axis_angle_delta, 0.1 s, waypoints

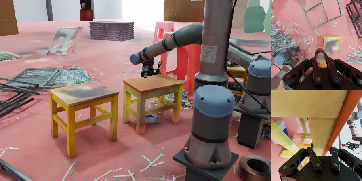R 600 -125 248, -61 79 -6, -7 2 100, 57. L 475 376 684, 0 1 -100, 99 -17 0, 32. Camera -249 900 664, 63 -70 -34, -74 -67 1

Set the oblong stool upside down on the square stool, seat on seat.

right position: -2.1 0.7 4.0; rotation: -0.30 -0.95 0.00 13.4; gripper: 1.7
left position: 0.0 0.0 0.0; rotation: -0.50 0.79 0.36 0.3; gripper: 0.0
